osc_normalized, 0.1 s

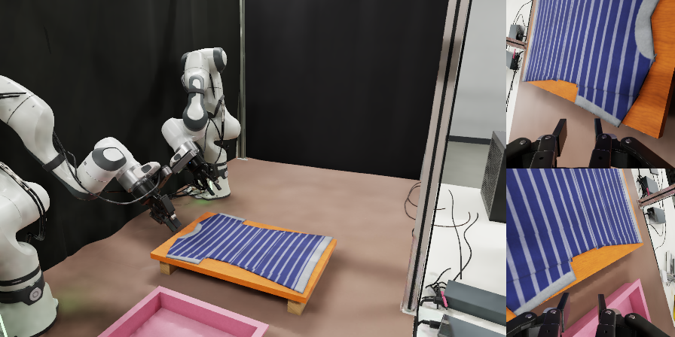R 259 -172 204, 72 1 -69, 66 -32 68, 34. L 207 169 190, 71 -13 -69, -70 -20 -69, 34. Camera 948 -1052 768, -40 86 -32, 91 42 0

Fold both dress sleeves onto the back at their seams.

[0.059, 0.003, 0.008, 0.028, 0.006, -0.056, 0.24, 0.015, -0.001, 0.009, -0.032, -0.001, 0.034, 0.22]
